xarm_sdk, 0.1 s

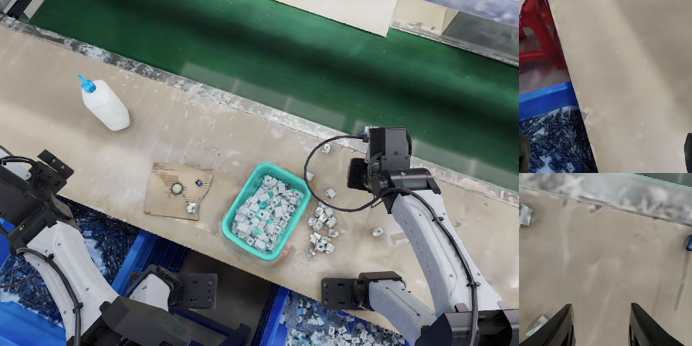R 279 -226 87, 38 -7 -92, -12 -99 2, 36. L 227 505 183, 51 63 -58, 77 -63 0, 97. Camera 48 20 814, 30 1 -96, 2 -100 0
right.set_servo_cartesian([279.1, -226.0, 87.4, 178.6, -22.9, -6.6])
right.set_gripper_position(309)
left.set_servo_cartesian([227.3, 504.9, 183.0, -179.5, -54.5, 50.3])
left.set_gripper_position(841)

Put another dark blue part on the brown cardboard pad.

right.set_servo_cartesian([280.4, -264.5, 84.3, 179.4, -23.9, -10.2])
right.set_gripper_position(312)
left.set_servo_cartesian([227.3, 504.8, 183.0, -179.5, -54.5, 50.3])
left.set_gripper_position(850)
